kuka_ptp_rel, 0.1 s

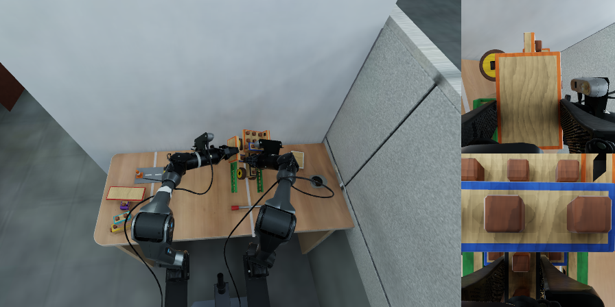R joints -23 89 -60 50 55 -49, 368 -152 169, 55 47 -69, 18 -87 -46, 31. L joints -11 88 -59 -81 51 44, 360 -65 244, 43 -84 -35, -31 -50 81, 63. Camera -173 -37 1026, 56 -3 -83, -4 -100 0

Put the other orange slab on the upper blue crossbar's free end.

R: GRIP(0.0)
L: PTP_REL {A1 -0.07, A2 0.04, A3 -0.04, A4 -0.01, A5 -0.06, A6 -0.04}
L: GRIP(22.3)
